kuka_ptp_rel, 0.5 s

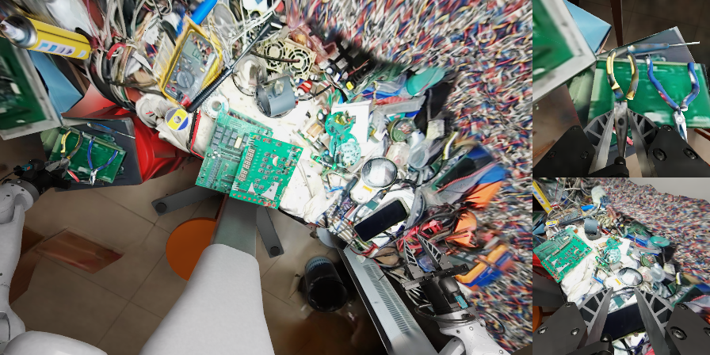R joints 30 44 -40 -115 23 20 61, 258 -362 232, 48 47 -74, 70 -71 0, 30. L joints -33 54 63 -63 -23 10 -32, -48 576 -52, 21 8 -97, 8 -99 -7, 20. Camera 414 100 770, -27 -15 -95, 42 -91 2

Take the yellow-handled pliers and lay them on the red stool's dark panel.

R: PTP_REL {A1 0.02, A2 -0.01, A3 0.06, A4 0.03, A5 -0.02, A6 0.01, A7 -0.04}
L: GRIP(30.3)
